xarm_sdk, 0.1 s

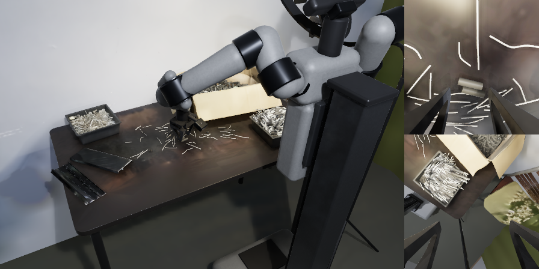R 281 -243 448, 31 1 -95, 64 -74 20, 89. L 424 241 28, 1 1 -100, -45 90 0, 47. Camera -582 678 814, 72 -38 -58, -46 -89 0
right.set_servo_cartesian([281.5, -243.2, 448.4, 168.2, -13.6, 43.4])
right.set_gripper_position(842)
left.set_servo_cartesian([424.5, 240.6, 28.0, 180.0, 0.7, -153.5])
left.set_gripper_position(445)

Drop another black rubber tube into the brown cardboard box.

left.set_servo_cartesian([422.4, 239.6, 19.9, 180.0, 0.5, -153.4])
left.set_gripper_position(449)
